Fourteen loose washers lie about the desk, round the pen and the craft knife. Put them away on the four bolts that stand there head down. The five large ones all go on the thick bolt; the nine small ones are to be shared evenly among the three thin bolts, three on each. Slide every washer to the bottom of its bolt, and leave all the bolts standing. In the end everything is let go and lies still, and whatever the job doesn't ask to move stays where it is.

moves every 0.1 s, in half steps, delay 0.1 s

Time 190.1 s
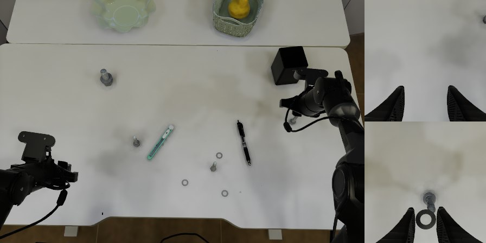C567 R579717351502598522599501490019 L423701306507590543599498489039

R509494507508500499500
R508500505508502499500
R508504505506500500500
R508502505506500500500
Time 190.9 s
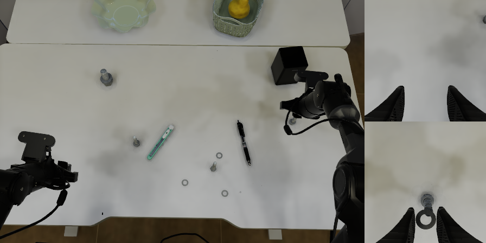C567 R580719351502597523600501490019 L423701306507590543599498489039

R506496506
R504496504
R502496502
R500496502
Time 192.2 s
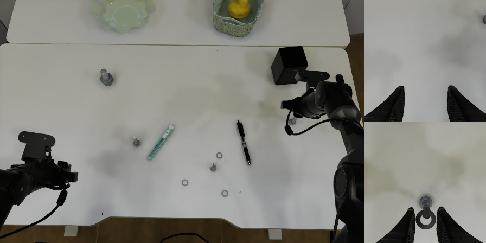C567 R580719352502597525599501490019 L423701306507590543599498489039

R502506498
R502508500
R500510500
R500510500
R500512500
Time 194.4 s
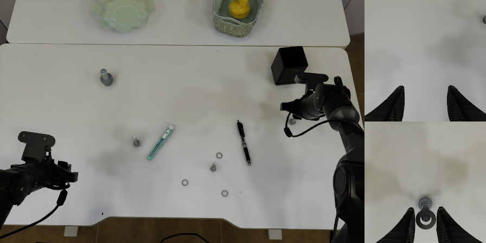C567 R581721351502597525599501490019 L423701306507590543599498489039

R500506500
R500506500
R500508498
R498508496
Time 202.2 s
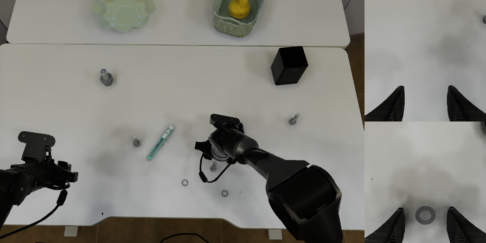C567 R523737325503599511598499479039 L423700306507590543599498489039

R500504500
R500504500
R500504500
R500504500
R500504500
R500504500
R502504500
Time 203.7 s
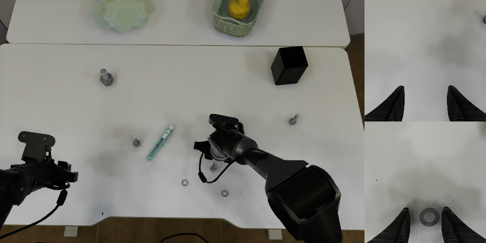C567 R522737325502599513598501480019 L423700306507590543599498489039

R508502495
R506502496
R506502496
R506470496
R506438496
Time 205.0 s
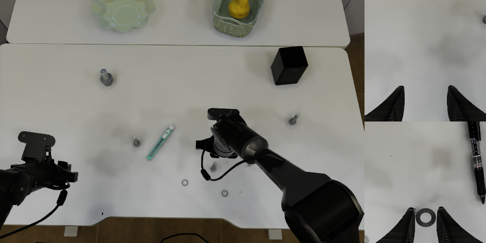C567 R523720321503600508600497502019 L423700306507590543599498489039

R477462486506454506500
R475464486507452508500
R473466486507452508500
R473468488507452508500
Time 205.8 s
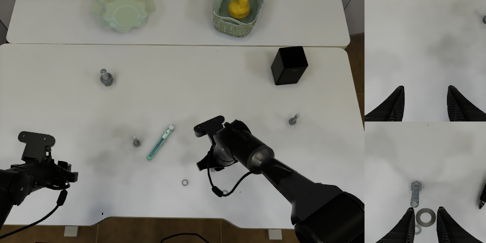C567 R521718313499600505588498547019 L423700306507590543599498489039

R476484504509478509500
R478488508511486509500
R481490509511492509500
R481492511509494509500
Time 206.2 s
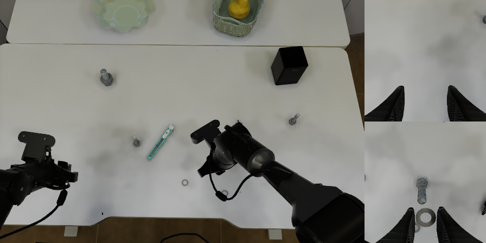C567 R521720311498600504584499555019 L423700306507590543599498489039

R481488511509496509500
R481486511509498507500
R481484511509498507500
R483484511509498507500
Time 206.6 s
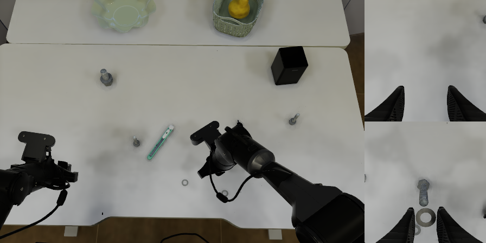C567 R520720311497600505583500556019 L423700306507590543599498489039

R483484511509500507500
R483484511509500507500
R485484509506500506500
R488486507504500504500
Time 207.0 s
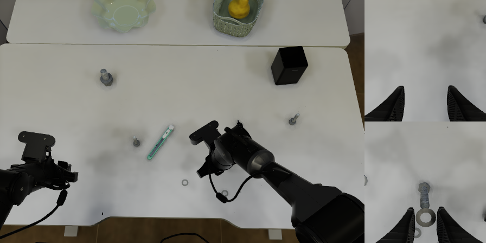C567 R519720312496600507583500556019 L423700306507590543599498489039

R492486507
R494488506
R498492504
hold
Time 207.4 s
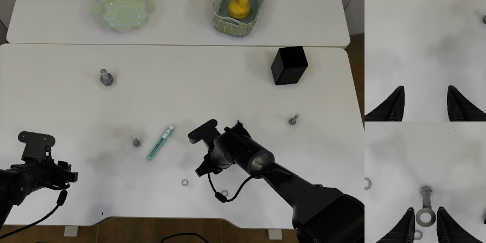C567 R518719313494599508583500556019 L423700306507590543599498489039

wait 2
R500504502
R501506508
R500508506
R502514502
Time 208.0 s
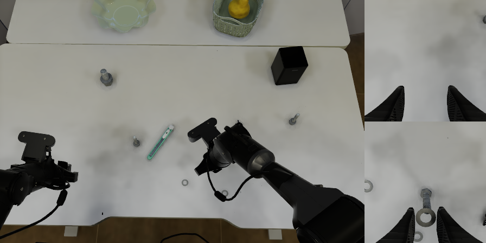C567 R517718314494599509583500556019 L423700306507590543599498489039

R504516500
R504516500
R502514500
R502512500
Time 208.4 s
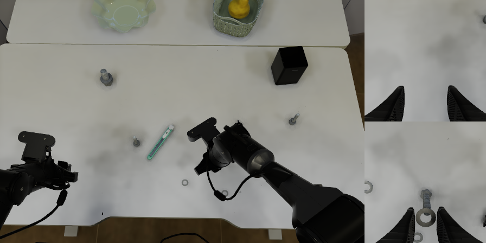C567 R517718314494599509583500556019 L423700306507590543599498489039

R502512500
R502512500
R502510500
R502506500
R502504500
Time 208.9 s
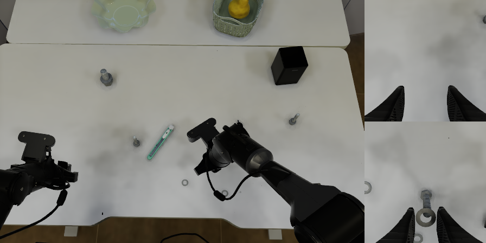C567 R517720314494599508583500556019 L423700306507590543599498489039

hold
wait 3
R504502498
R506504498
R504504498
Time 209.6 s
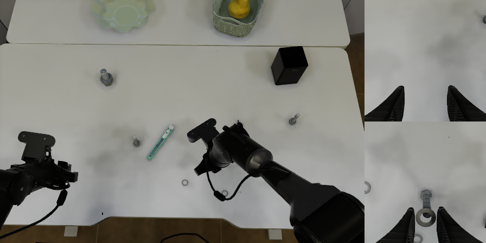C567 R518720313494600508583500556019 L423700306507590543599498489039

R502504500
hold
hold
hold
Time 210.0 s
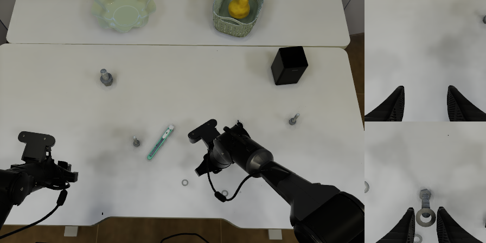C567 R518721313494599508583500556019 L423700306507590543599498489039

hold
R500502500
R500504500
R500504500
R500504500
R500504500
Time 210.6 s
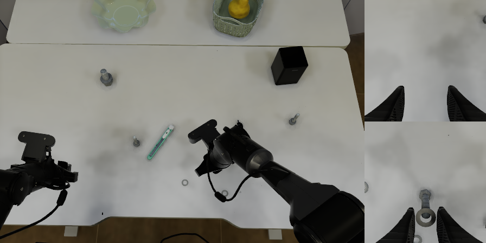C567 R518721313494600508583500556019 L423700306507590543599498489039

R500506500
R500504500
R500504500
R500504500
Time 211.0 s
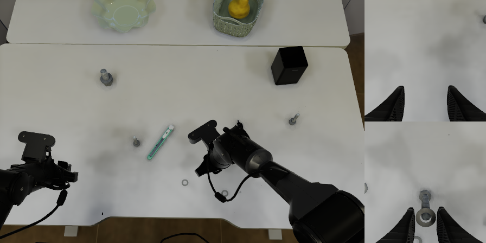C567 R518722313494599508583500556019 L423700306507590543599498489039

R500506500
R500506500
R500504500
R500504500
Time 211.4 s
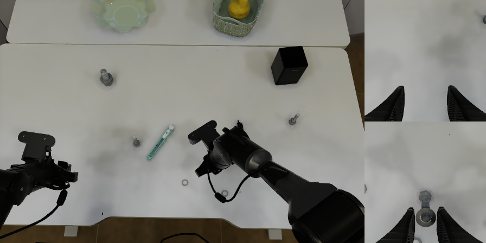C567 R518723313494600508583500556019 L423700306507590543599498489039

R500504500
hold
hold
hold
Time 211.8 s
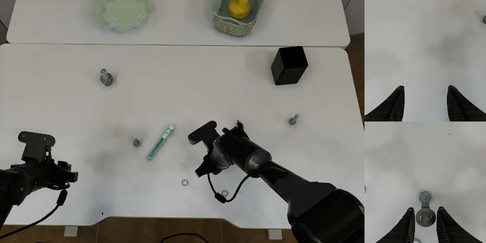C567 R518723313494599508583500556019 L423700306507590543599498489039

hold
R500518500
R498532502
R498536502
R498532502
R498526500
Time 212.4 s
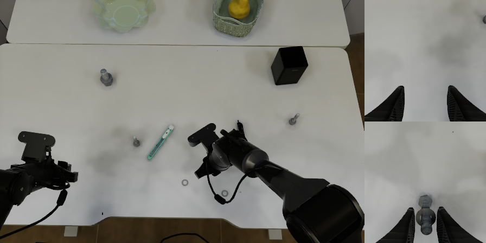C567 R518729313494600508583500556019 L423700306507590543599498489039

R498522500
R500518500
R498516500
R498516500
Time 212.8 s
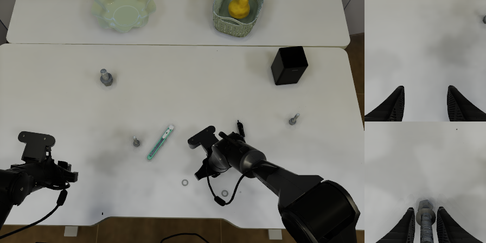C567 R518732313494600508583500556019 L423700306507590543599498489039

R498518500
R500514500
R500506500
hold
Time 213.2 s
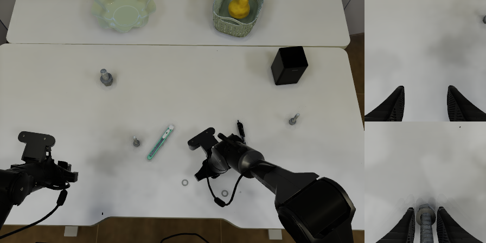C567 R518734313494600508583500556019 L423700306507590543599498489039

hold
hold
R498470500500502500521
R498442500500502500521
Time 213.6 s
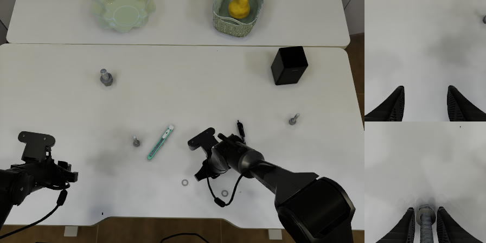C567 R518734313494600508583500556028 L423700306507590543599498489039

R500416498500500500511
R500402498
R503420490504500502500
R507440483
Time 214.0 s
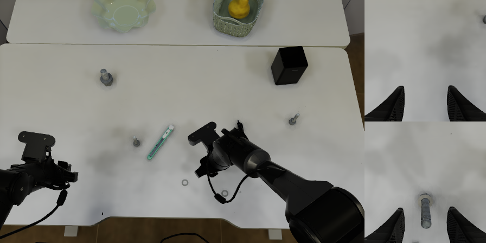C567 R519721313494599509583500556039 L423700306507590543599498489039

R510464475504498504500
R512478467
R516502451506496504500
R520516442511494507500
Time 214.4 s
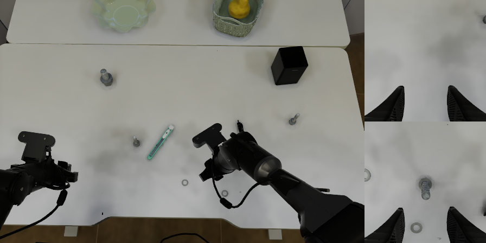C567 R522719308493599509583500556039 L423700306507590543599498489039

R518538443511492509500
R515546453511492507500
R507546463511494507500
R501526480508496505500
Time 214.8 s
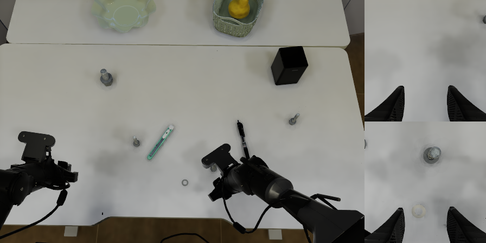C567 R526728298490599513581500559039 L423700306507590543599498489039

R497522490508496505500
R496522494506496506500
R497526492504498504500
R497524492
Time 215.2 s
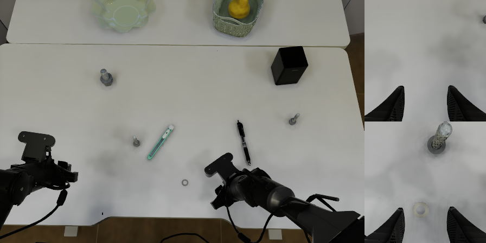C567 R527731297488598516580500560039 L423700306507590543599498489039

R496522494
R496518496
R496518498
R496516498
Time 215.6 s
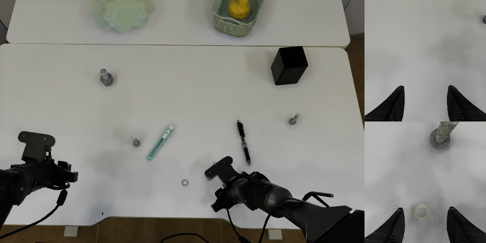C567 R527734296487598516580500560039 L423700306507590543599498489039

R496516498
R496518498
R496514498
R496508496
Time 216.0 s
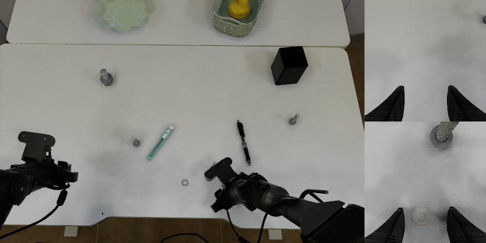C567 R527737296487598516580500560039 L423700306507590543599498489039

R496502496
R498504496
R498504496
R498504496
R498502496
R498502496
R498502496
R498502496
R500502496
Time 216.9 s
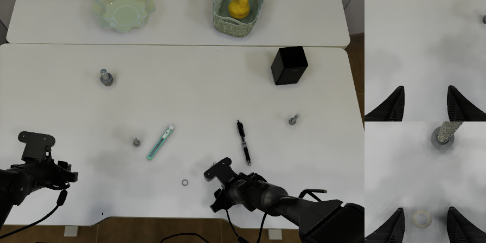C567 R526737296487598517580500560039 L423700306507590543599498489039

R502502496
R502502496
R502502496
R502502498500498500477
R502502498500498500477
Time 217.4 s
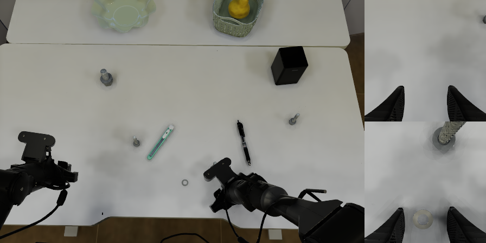C567 R525737296486598517579500561024 L423700306507590543599498489039

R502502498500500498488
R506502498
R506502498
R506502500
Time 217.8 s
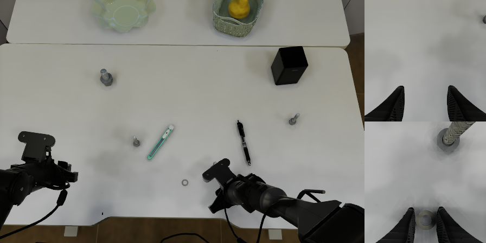C567 R525737296487598517580500560019 L423700306507590543599498489039

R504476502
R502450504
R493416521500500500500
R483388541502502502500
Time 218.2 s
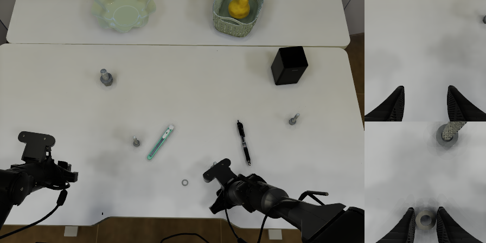C567 R525730296489598515580500560019 L423700306507590543599498489039

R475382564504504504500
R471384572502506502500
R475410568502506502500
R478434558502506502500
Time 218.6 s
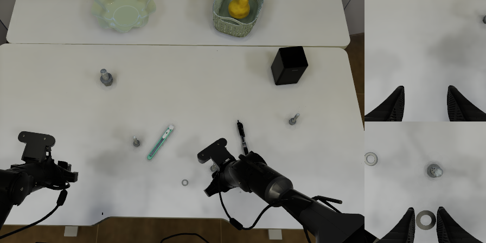C567 R520716306488598516581500559019 L423700306507590543599498489039

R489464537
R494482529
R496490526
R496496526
